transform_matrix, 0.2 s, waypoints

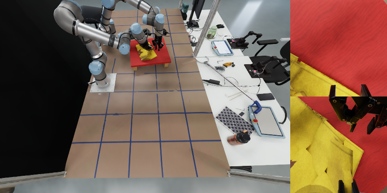R 473 -142 229, 30 37 -88, 86 -50 8, 12. L 572 -58 163, 0 1 -100, 80 -61 0, 35. Camera 468 -1109 985, -3 50 -87, 100 0 -3
right matrix: 0.412 0.860 0.300 0.473 0.781 -0.503 0.369 -0.142 0.468 0.082 -0.880 0.229; gripper: 0.012
left matrix: 0.606 0.795 0.000 0.572 0.795 -0.606 0.007 -0.058 0.005 -0.004 -1.000 0.163; gripper: 0.035

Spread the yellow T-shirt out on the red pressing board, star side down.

right matrix: 0.420 0.860 0.291 0.473 0.785 -0.505 0.359 -0.142 0.456 0.077 -0.887 0.230; gripper: 0.000
left matrix: 0.607 0.795 -0.003 0.571 0.795 -0.607 0.010 -0.059 0.006 -0.009 -1.000 0.159; gripper: 0.034
